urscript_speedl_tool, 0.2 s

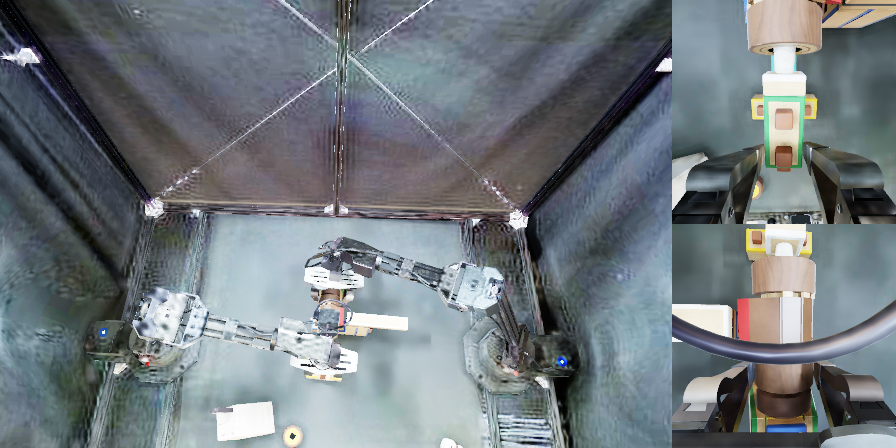R 5 1127 328, -10 94 -31, -99 -8 8, 54. L -10 1107 151, 0 100 0, 100 0 -9, 31. Camera 1246, 2 90 44, 100 -2 0

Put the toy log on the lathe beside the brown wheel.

speedl(in_tool([-0.001, -0.001, -0.002, 0.00, 0.00, 0.00]), a=5) # right
rq_move(202) # right
speedl(in_tool([0.003, 0.000, 0.000, 0.00, 0.00, 0.00]), a=5) # left
rq_move(255) # left
